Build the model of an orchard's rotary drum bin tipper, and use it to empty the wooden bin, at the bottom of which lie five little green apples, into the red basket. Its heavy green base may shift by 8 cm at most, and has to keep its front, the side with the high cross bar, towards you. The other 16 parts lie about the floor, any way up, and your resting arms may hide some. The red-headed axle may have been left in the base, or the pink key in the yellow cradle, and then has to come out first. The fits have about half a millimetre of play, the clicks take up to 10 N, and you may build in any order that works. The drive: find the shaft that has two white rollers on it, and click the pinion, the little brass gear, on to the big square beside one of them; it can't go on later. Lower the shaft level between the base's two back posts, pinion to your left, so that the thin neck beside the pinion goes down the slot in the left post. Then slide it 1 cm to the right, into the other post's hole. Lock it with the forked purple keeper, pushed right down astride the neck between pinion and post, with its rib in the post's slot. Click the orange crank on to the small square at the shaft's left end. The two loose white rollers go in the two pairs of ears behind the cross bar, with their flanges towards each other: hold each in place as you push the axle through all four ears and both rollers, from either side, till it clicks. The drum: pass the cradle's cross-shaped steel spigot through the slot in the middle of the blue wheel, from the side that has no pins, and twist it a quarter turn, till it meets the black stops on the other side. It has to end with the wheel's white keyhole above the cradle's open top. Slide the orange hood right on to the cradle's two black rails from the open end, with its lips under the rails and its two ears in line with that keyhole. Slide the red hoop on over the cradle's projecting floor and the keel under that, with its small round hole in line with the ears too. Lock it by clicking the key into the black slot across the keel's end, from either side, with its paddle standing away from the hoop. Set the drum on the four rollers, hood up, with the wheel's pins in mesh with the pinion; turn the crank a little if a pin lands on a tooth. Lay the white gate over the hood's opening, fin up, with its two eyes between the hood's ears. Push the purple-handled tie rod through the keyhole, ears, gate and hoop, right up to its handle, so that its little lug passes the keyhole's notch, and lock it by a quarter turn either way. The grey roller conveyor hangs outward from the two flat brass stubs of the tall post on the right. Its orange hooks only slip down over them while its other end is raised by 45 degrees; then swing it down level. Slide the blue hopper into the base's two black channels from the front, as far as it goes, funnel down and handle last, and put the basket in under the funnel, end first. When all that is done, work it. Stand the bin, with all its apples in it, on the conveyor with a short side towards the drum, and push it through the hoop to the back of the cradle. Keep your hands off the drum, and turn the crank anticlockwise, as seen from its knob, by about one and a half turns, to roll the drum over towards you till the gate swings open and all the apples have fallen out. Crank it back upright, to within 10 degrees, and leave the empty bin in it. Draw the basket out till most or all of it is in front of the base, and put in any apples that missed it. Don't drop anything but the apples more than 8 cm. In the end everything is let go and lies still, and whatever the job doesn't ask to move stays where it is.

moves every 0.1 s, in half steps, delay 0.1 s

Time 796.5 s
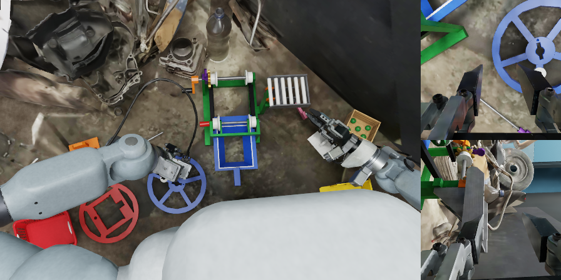C578 R571740326423498564499400496043e638662236 L474755290526596513463523410036e382646243

L482482521500480496500
L495492508e499506486
Le501508490
hold
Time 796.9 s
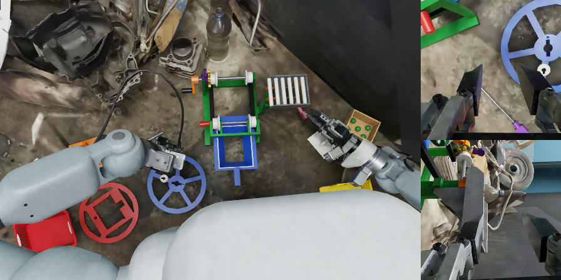C578 R571740326423498564499400496043e638662236 L471752294527595517475524406036e380644238

hold
hold
R483510481488502501460 L492492503504484496500
R469518460474504500460 L481486507507470492500
